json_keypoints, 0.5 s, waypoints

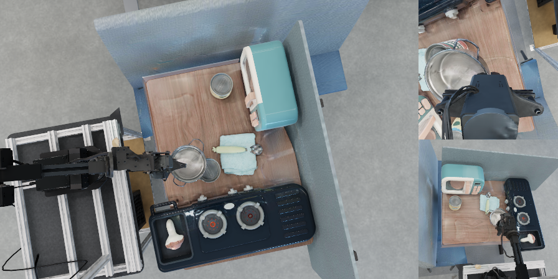R 242 -22 140, 14 -5 -99, -95 28 -15, 7. Camera 344 -18 964, 1 5 -100, 99 -16 0
{"arm": {"points": [225.1, -15.7, 259.1, 254.6, -25.6, 142.4, 228.6, -17.9, 138.4]}}

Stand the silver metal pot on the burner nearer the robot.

{"arm": {"points": [255.5, -154.7, 233.6, 278.5, -165.1, 115.9, 260.0, -157.9, 113.3]}}
